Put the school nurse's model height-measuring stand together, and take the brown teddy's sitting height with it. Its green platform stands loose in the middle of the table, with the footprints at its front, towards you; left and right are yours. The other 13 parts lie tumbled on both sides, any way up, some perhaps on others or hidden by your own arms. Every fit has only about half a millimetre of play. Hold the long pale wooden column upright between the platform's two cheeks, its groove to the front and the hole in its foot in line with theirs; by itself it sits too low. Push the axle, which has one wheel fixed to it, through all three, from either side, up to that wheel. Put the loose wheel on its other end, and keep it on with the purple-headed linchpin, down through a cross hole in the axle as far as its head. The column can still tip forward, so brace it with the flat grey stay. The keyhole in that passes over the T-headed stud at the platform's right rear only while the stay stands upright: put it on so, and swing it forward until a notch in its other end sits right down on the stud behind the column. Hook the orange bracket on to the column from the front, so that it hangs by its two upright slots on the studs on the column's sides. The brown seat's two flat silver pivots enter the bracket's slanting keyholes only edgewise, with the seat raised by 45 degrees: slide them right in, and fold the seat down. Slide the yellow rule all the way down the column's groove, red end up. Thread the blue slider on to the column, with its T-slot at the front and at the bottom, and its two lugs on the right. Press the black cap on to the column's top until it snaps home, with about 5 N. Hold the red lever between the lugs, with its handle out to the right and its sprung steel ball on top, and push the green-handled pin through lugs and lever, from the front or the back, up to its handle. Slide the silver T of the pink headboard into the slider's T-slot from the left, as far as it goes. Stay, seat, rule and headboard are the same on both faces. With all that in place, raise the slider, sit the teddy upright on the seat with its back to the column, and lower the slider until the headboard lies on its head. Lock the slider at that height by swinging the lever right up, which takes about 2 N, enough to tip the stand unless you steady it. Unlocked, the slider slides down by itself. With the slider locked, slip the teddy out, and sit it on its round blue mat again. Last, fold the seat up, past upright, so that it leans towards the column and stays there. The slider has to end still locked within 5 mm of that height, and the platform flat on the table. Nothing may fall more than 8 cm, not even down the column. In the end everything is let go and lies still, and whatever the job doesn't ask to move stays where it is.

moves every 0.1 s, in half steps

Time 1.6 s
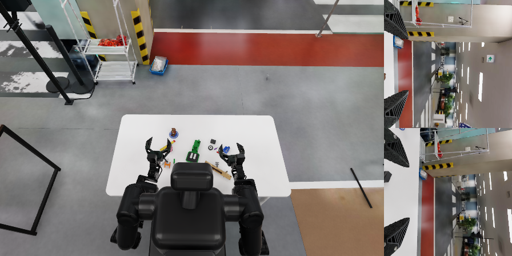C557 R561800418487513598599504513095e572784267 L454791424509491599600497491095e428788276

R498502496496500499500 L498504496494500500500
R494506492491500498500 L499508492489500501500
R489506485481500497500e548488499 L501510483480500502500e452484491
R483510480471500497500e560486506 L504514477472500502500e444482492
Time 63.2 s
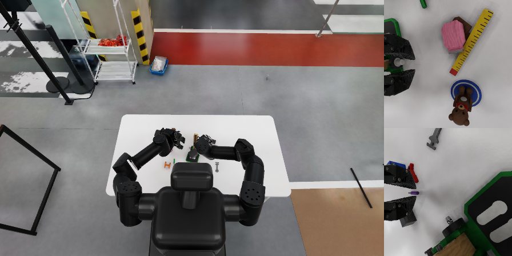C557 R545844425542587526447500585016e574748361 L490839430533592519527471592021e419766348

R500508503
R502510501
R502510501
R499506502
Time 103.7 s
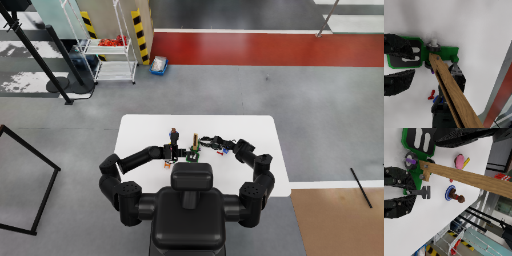C557 R518838438422547541526464590011e591759346 L507835411561571534579444474021e402759343

R503506487535500490490
R505506488535500490490
R503506490532500490490
R500500500500500500490
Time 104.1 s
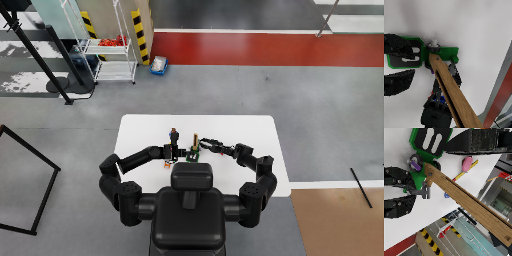C557 R518838437425541551523445580011e594760344 L507835411561571534579444474021e402759343

R500500500500500500490
R500500500508500496490
hold
hold
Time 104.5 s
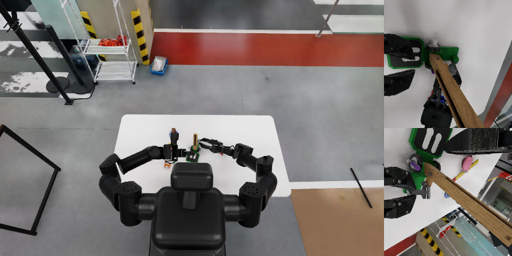C557 R517838437425541552523443579011e594759345 L507835411561571534579444474021e402759343

hold
hold
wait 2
R500498503491498505490
R499498504481496507490
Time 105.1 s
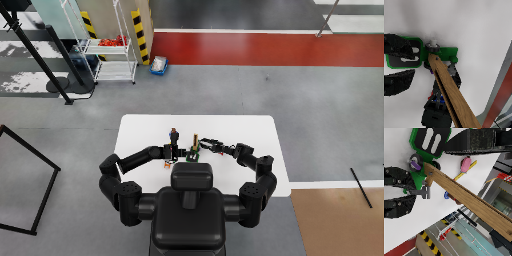C557 R518838436423542549523448582011e593760345 L507835411561571534579444474021e402759343

R501498508482498506490
R501498508483500504490
R499496507483502504490
R499496507485502506490
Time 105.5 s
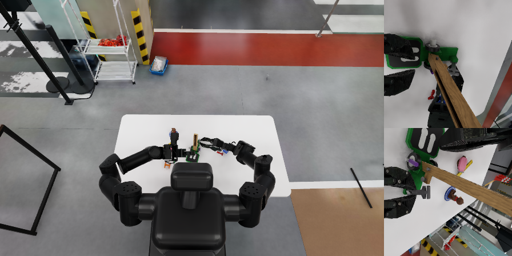C557 R518838437422545542524459588011e591760346 L507835411561571534579444474021e402759343

R500498506492500504490
R502502504
hold
hold
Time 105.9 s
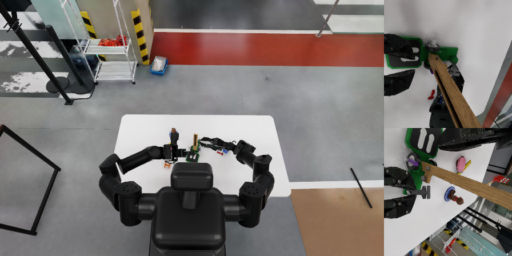C557 R518838437421545541524461589011e590760346 L507835411561571534579444474021e402759343

hold
hold
R501502498510502498490
R502504494519502495490
R505504488519500495490
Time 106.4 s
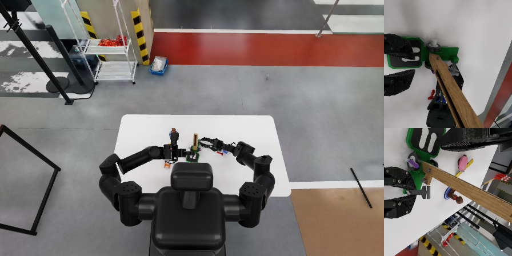C557 R518838437422543546524453585011e591760345 L507835411561571534579444474021e402759343

R505504488519498495490
R502506488525498492490
R501506490529500490490
R499506492526500493490
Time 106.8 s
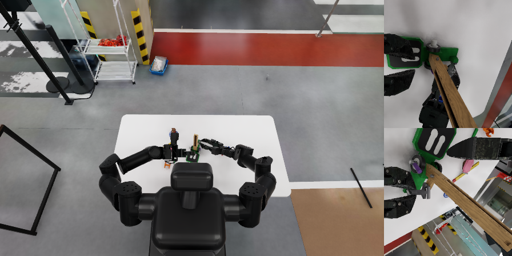C557 R518839436424537554521436574011e592761344 L507835411561571534579444474021e402759343

R499506492524498494490
R500500500500500500490
R500500500500500500490
R500500500507498498490
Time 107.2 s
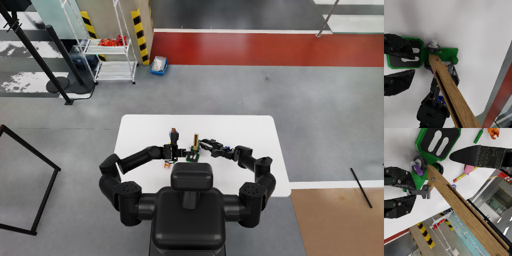C557 R518839436425535556520431570011e592761344 L507835411561571534579444474021e402759343

hold
hold
hold
hold
R502498501490500502490
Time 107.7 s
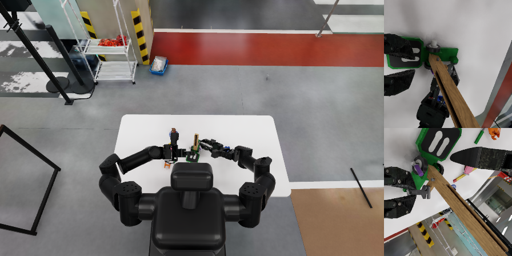C557 R518839436425534556520431569011e592762344 L507835411561571534579444474021e402759343

R503496503481500505490
R502494501481500505490
R499494502485500506490
R500494503485500506490
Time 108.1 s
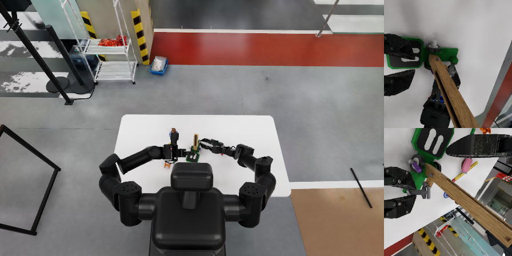C557 R518838436423539551523443579011e592761344 L507835411561571534579444474021e402759343

R499496504485500506490
R499498502492500504490
R498498499
hold
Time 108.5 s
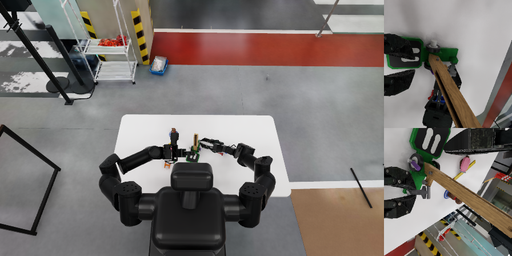C557 R518838436423541549524447581011e592761345 L507835411561571534579444474021e402759343

hold
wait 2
R500500497512502492490
R500502497524506484490
R501504493526504485490
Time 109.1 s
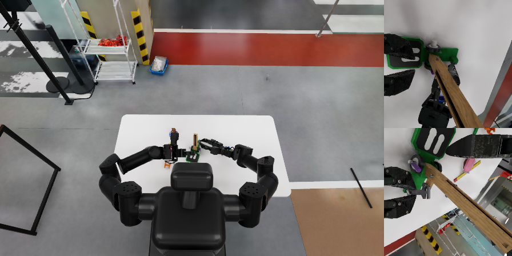C557 R518839436426540554522439576011e595759344 L507835411561571534579444474021e402759343

R501506490523500491490
R499506492522500492490
R495506493521500494490
R495502496511498496490
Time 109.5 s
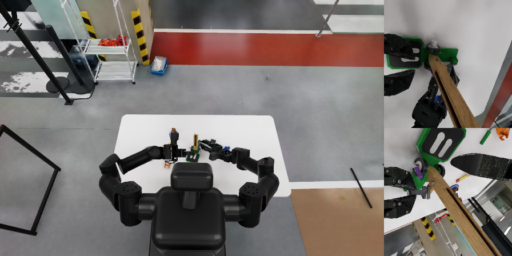C557 R518839436429534562519425563011e596760343 L507835411561571534579444474021e402759343

R498500499
hold
hold
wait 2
R498502499500500500514
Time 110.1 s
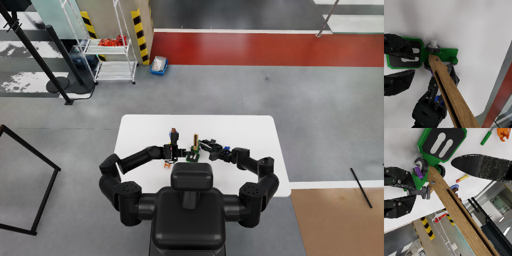C557 R518839436429534561518425563011e596760343 L507835411561571534579444474021e402759343

R498502499500500500506
hold
hold
hold
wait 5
